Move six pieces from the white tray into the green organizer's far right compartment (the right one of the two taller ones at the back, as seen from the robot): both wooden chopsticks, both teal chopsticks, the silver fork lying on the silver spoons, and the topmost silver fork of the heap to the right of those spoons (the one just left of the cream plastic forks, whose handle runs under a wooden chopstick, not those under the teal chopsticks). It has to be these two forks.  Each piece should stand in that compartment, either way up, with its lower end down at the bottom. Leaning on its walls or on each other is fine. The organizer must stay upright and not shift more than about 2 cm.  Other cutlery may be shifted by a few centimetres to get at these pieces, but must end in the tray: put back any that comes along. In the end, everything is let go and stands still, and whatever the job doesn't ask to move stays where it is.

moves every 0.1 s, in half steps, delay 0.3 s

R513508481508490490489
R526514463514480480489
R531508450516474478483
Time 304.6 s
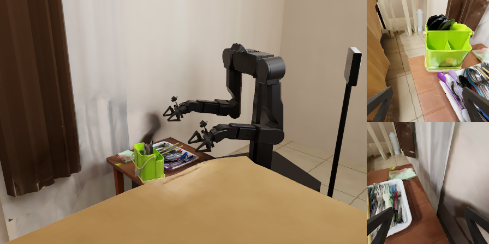C520 R473678751412536470468501595099e583676802 L512679642412537468464496593099e629677674

R527498450515474482490
R524494447514474484483
R525498450515476482489
R525500450514476480483
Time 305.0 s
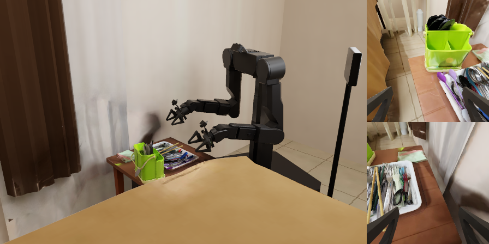C520 R480684745424554464455497589080e580675803 L512679642412537468464496593099e629677674

R524500447514474480490
R521500448515474482483
R522506451516474480489
R520520456514478480484
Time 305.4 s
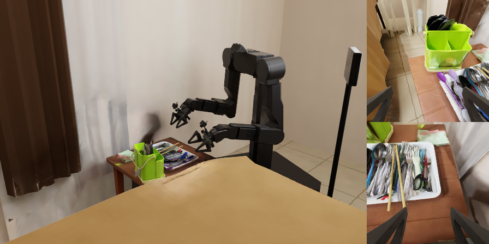C520 R487687735442571459439497579057e574675802 L512679642412537468464496593099e629677674

R511528464510484484491
R509530469509488486495
R506520479505492491500
R498514482
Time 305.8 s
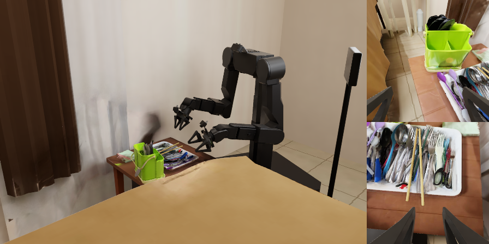C520 R492689727459582459427498568035e566675800 L512679642412537468464496593099e629677674

R496516488e488496504
R495520490e487496506
R496518494
R489516500
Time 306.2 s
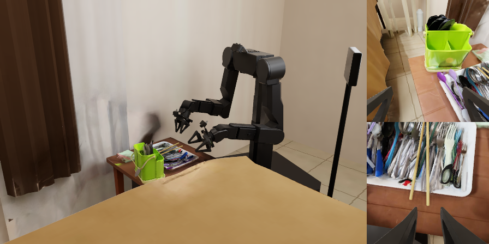C520 R494693724465585460424499565032e563674799 L512679642412537468464496593099e629677674

R492514499
R492516499
R492514499
R493510502
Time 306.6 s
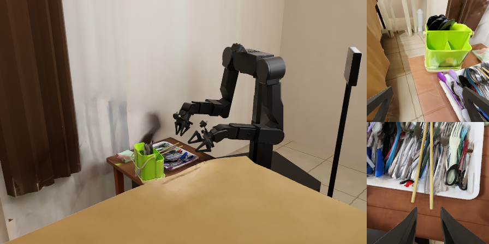C520 R494697723466585459423500564032e563674799 L512679642412537468464496593099e629677674

R493504502
R493500502
R493500502
R493500502
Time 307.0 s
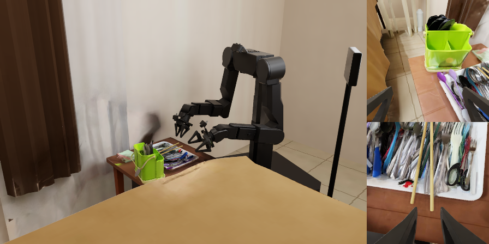C520 R494699722467585459423501564032e562674799 L512679642412537468464496593099e629677674

R494500500
R493500502
R493500502
R493498502
R493498502
R494498500
R494498500
R494498500
R494498500
R494498500
R496498500
R496500500
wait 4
R494520500
R492544499
R494556504
R500554506
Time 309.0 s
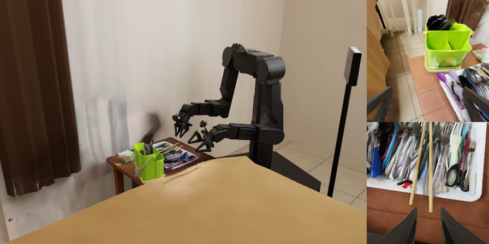C520 R493699722466584459423500564032e562674799 L512679642412537468464496593099e629677674

R500540504
R504534501
R504524501
R504516501
